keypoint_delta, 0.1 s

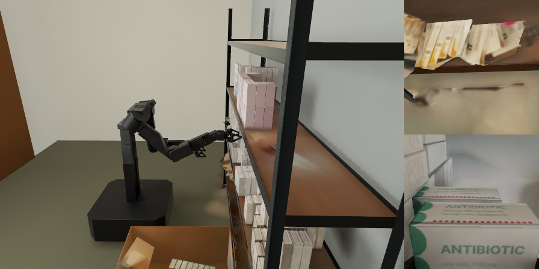R 263 647 1757, 100 -1 -1, -1 -1 -100, 76. L 21 992 2215, 83 55 9, 2 13 -99, 99. Base. Camera 854, 0 34 94, 100 0 0

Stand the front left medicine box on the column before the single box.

R505503499499500496499500506 B500500500
